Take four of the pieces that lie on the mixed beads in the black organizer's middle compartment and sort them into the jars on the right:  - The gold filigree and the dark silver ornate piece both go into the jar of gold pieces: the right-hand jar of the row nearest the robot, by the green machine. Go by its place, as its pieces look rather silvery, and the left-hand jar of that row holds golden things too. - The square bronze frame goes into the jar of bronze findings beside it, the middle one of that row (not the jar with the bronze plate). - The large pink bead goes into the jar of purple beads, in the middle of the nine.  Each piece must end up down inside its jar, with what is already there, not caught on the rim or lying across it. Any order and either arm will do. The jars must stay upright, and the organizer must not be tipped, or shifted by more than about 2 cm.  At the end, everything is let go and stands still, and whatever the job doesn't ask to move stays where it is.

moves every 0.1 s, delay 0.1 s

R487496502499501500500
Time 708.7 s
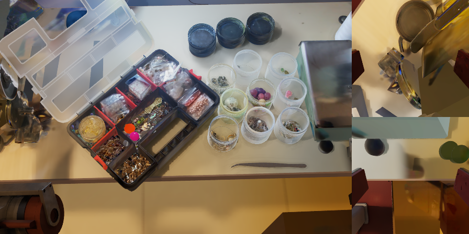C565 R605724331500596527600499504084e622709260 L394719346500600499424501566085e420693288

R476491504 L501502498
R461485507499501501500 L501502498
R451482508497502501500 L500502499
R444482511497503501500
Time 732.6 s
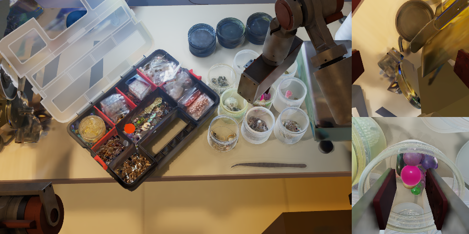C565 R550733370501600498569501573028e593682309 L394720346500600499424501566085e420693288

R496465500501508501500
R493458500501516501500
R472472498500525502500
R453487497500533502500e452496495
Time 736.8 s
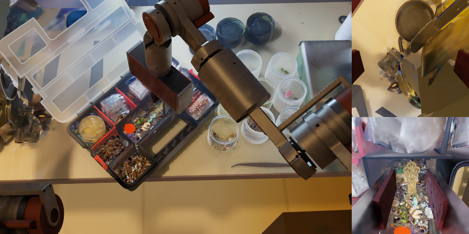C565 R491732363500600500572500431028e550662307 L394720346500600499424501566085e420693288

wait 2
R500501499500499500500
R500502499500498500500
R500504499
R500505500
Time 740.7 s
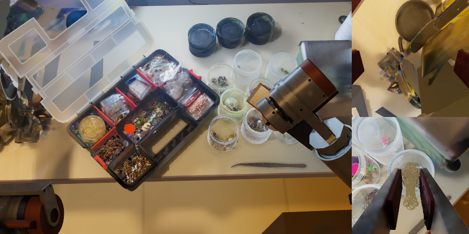C565 R565719349535585539574500433016e604695296 L394720346500600499424501566085e420693288

R508504508
R515508516499501499490
R511515510
R503520502
R500522499
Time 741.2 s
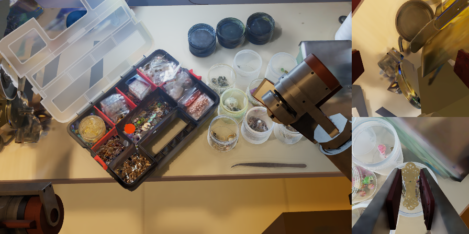C565 R568724353536585539574499433016e607696294 L394720346500600499424501566085e420693288

R500522500
R500518500
R500514500
R500507500500500500514
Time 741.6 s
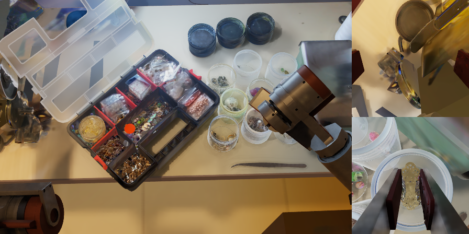C565 R568732353536585538574499433016e608698291 L394720346500600499424501566085e420693288

R500502499500500500508
hold
hold
hold
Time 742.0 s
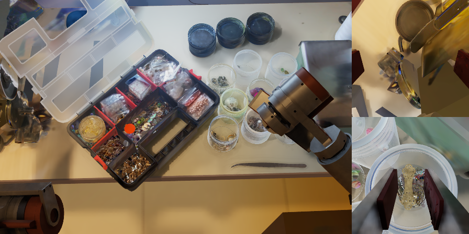C565 R568733353536585538574499433024e608699291 L394720346500600499424501566085e420693288

hold
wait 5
R498488498
R496477496
R487465498497490501500
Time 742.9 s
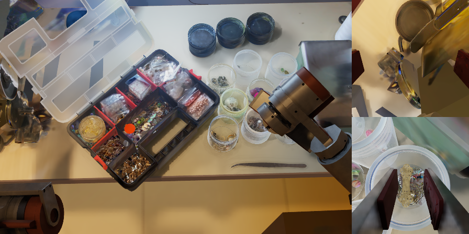C565 R568728352537585538573499432024e607697293 L394720346500600499424501566085e420693288

R479458500494480501500
R460473502492477501481
R442492502492476501481
R434499501492475502495e461493508
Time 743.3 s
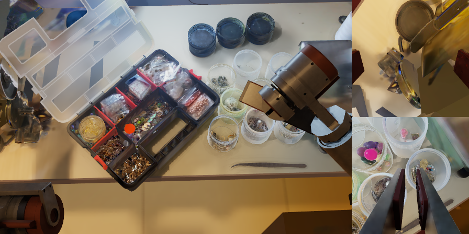C565 R552718351523590538591493460004e600691300 L394720346500600499424501566085e420693288

R434499501492476502500e459492506
R434499501491476501500
R435498501491476501500
R435498501492476502500
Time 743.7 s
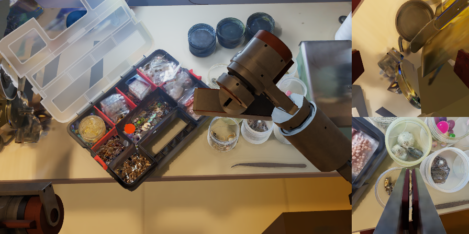C565 R525718351509595531600492497002e583686303 L394720346500600499424501566085e420693288

R435499501492475501500e457484503
R435499500492476501500e454481502
R434499499491477502500
R438499500492476502500
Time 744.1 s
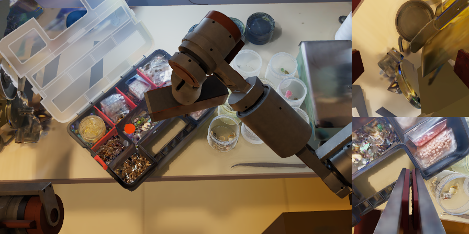C565 R498718351498598520594495534002e566678305 L394720346500600499424501566085e420693288

R440500500492476501500
R457512500495485501500
R473522500498493501500e477496489
R489520499499496500500e487504489
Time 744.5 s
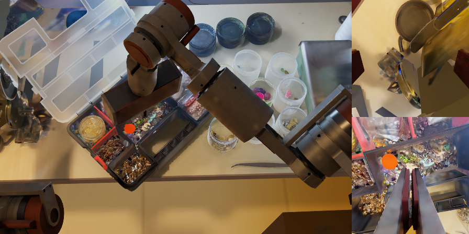C565 R480723351493599511583499556002e554669305 L394720346500600499424501566085e420693288

R496512498
R499506499
hold
hold
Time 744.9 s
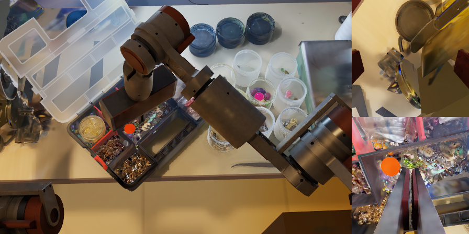C565 R478726351493599510582500557002e552669303 L394720346500600499424501566085e420693288

hold
R496502505499503500500
R493505510499505500500
R495508508500503500500
R499512504
